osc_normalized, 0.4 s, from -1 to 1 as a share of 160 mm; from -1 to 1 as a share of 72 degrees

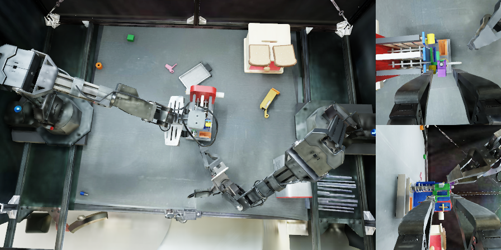R -100 -33 95, 77 63 0, 0 0 100, 22. L -36 11 119, 5 -51 -86, -99 7 -10, 29. Camera -277 1 1035, 26 2 -97, 4 -100 -1

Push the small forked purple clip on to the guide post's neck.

[0.000, 0.000, 0.000, 0.000, 0.000, 0.000, 0.26, -0.004, 0.009, -0.021, 0.000, 0.000, 0.000, 0.02]
